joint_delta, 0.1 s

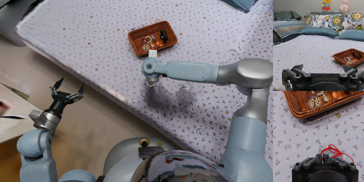R joints 27 65 -76 94 147 -6 69, 546 -52 55, 38 -4 -92, -10 -99 0, 5. L joints 94 -61 -71 -135 -42 34 23, 419 318 264, 92 -29 -26, -29 -96 3, 104. Camera 123 46 926, 33 -2 -94, -5 -100 0

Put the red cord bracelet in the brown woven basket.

R502500501500499499499495
